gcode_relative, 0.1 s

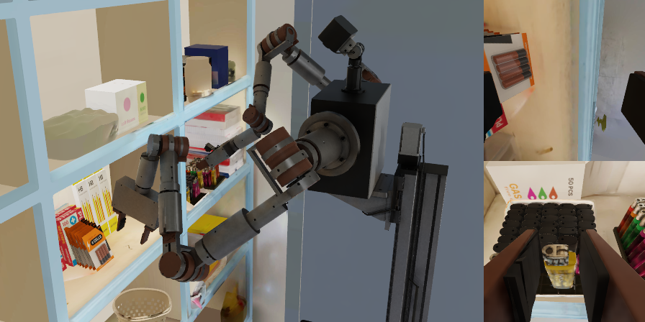R 483 -59 147, 82 4 -58, 4 -100 -1, 22. L 459 439 120, 31 -2 -95, -95 3 -31, 72. Camera -332 1594 830, 35 -87 -34, -93 -37 0

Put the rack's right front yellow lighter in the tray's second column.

T1 G91 G1 X1.4 Y3.9 Z-8.3 A0.1 B0.0 C-0.3 S15.1
